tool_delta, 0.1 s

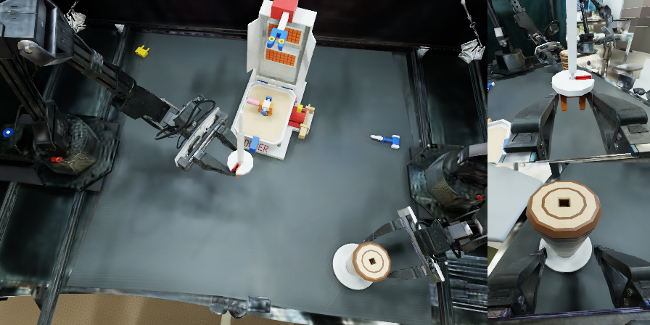R 291 744 83, -83 51 -22, -27 -3 96, 66. L -5 657 262, 82 0 -57, -57 -1 -82, 34. Camera 802, 1 93 38, 100 -1 0

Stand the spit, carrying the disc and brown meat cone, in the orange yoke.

R503494512501500501501 L500500500500500500466
